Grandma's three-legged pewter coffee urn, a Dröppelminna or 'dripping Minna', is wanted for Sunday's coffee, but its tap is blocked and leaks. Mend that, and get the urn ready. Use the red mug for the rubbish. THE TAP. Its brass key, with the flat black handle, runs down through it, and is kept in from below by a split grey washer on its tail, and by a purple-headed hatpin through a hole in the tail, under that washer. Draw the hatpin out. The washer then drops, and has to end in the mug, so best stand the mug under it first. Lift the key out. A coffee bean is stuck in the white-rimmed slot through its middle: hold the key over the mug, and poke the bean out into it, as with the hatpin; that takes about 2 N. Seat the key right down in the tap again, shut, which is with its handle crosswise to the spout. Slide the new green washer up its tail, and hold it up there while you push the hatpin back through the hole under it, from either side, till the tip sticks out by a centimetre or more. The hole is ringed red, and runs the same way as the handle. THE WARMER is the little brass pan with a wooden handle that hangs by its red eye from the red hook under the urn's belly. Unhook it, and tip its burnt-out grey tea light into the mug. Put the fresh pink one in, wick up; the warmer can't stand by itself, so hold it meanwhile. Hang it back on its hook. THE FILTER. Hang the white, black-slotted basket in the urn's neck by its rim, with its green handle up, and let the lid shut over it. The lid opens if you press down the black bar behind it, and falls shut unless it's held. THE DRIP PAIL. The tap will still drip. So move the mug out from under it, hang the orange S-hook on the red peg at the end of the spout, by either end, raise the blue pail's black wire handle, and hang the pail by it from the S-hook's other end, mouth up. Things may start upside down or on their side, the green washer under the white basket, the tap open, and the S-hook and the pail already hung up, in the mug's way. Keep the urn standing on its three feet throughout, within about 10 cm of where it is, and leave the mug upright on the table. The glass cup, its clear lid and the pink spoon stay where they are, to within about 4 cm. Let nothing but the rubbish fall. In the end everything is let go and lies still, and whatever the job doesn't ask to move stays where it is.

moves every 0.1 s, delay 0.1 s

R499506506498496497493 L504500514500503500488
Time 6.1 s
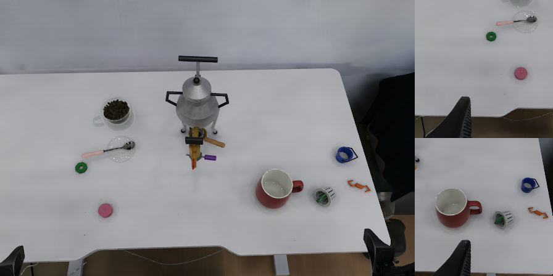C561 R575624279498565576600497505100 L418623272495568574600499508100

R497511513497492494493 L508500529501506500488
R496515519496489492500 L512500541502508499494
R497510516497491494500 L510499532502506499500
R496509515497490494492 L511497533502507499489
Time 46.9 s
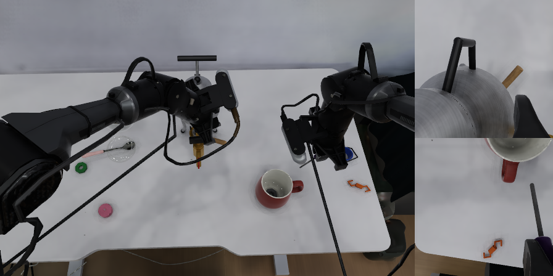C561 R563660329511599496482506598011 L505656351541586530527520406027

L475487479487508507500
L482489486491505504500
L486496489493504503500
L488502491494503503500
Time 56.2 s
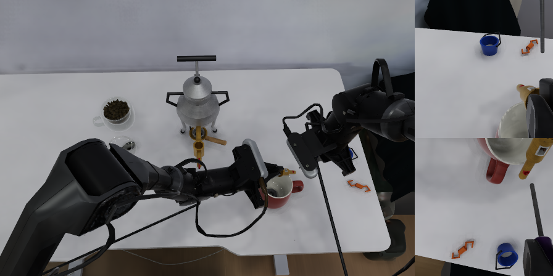C561 R563660329505599511461491592011 L542672325589535529529505404010

R496508499 L506506496500505491490
R497508499 L504505496500504493490
R497510498 L503503497500502495490
R496511498 L502501497500501497490
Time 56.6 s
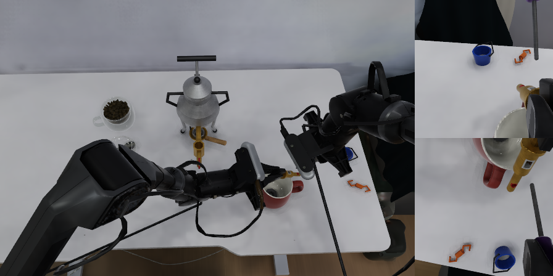C561 R561660329504599512461490592011 L544674325593528525526503403010

R497509498 L501500498
R499507498 L501499498
R500506498 L501499498
R500506498 L501500498
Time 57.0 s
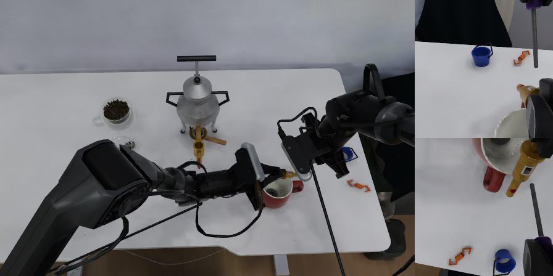C561 R560662329504599512461490592011 L544674325593527525525503403010

R500505499 L501500498
R500505499 L500501498
R501504499
R500502500
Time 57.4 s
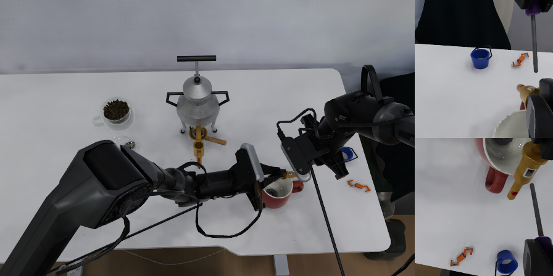C561 R560663328505599511461491592011 L544674325593526525525502403010

hold
hold
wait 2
R500501501502501501490
R499502501503502501490
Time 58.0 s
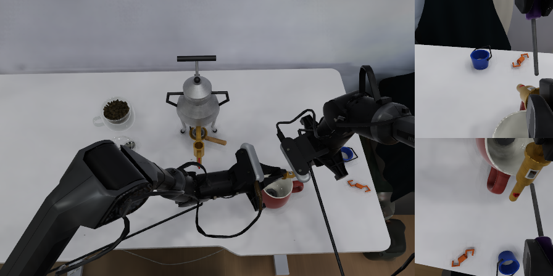C561 R560663328505599511462492592011 L544674325593526525525502403010

R499504500502502501490
R499503499
R497505499
R496507498
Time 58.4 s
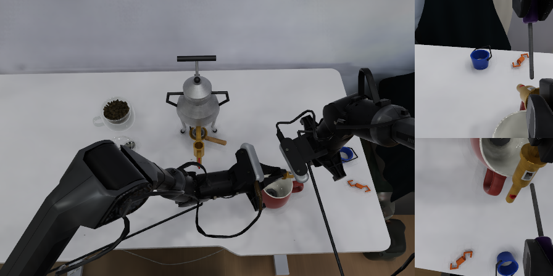C561 R560664329504599513463490592011 L544674325593526525525502403010

R495509497
R494510497
R496507498
R496506498
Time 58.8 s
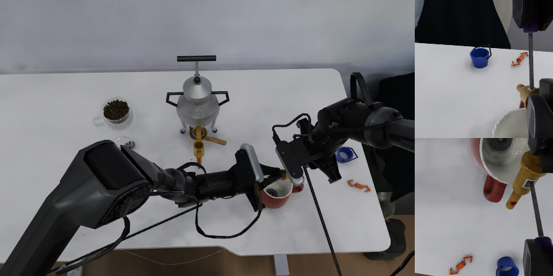C561 R558666328505599513463490592011 L544675324593526525525502403010

R495507498 L501497501
R495507498 L502496501
R494508498 L502495501
R493509498 L502494501
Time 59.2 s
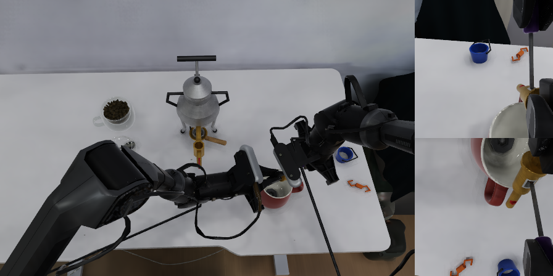C561 R558668328505599513463490592011 L543676324593528525525502403010

R493509498 L502493501
R494507498 L503492501
R495505498 L503490501501501497490
R496504498 L504490501501501497490
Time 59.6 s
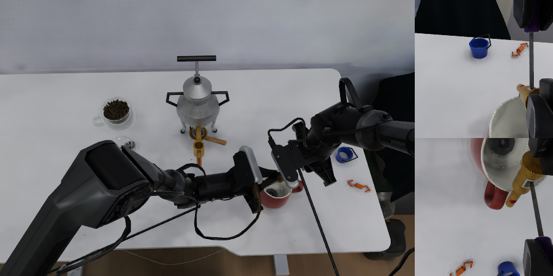C561 R557669328506599513463490592011 L543677324592529525525501403010

R496504498 L504490501501501497490
R496504498 L504491501
R496504498 L504491501
R497503498 L504491500
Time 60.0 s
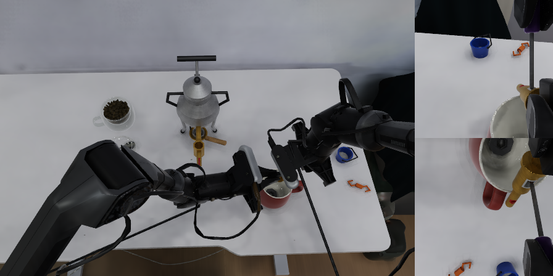C561 R557669328505599514463489592011 L543678324592529525526501403010

R497502498 L504491500
R498502498 L504491500
R498502498 L504492500
R498502498 L504492500
R497502498 L503492500
R498503498 L503493500
R498502498 L503493500
R497502498 L503493500
R497502498 L503494500
R498502498 L503494500
R497502498 L503494500
R497502498 L502494500
R497502498 L502494500
R497502498 L502495500
R497502498 L502495500
R497502498 L502495500
R497502498 L502495500
R497502498 L502496500
R497503498 L502496500
R497502498 L501496500
R497502498 L501496499
R497502498 L501496499
R497502498 L501496499
R497502498 L501497499
R497502498 L501497499
R497502498 L501497499
R497502498 L501497499
R497502498 L501497499
R497502498 L501497499
R497502498 L501498499
R497502498 L501498499
R497502497 L501498499
R497503498 L501498500
R501498499 L501498500
R504493500 L501498499
R507490500
